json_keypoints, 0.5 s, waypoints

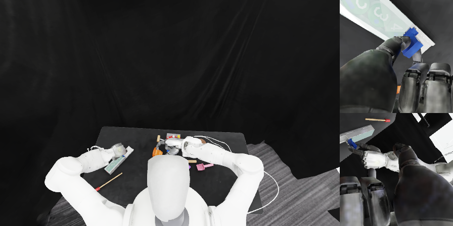R 409 53 216, -37 73 -57, -89 -46 0, 52, tips -40 -63 204, -38 -126 202, -19 -75 100, -1 -79 94, 18 -86 82. L 480 346 60, 34 18 -92, 76 -62 16, 11, tips -40 84 194, -40 105 194, -27 76 99, -7 78 93, 13 87 85. Camera -89 -5 1209, 64 0 -77, 1 -100 0
{"right": {"points": [453.7, -34.2, 284.6, 440.6, 69.9, 216.2, 376.8, 37.1, 216.1], "thumb": [-39.6, -63.3, 203.7], "index": [-37.9, -125.6, 202.5], "middle": [-19.2, -75.5, 99.7], "ring": [-0.5, -78.7, 93.6], "little": [17.7, -85.8, 81.6]}, "left": {"points": [439.4, 324.4, 170.3, 492.3, 336.3, 62.2, 468.4, 355.8, 57.1], "thumb": [-40.2, 84.4, 193.8], "index": [-40.0, 104.8, 193.7], "middle": [-27.0, 75.6, 99.4], "ring": [-7.3, 78.2, 93.1], "little": [13.0, 87.2, 85.2]}}

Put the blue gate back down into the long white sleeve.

{"right": {"points": [453.7, -34.3, 284.7, 441.7, 70.3, 216.2, 375.8, 36.3, 216.0], "thumb": [-39.5, -63.3, 203.7], "index": [-37.9, -125.5, 202.4]}, "left": {"points": [440.3, 325.1, 163.9, 488.5, 339.6, 54.5, 473.2, 352.1, 51.2], "thumb": [-40.2, 84.3, 193.9]}}
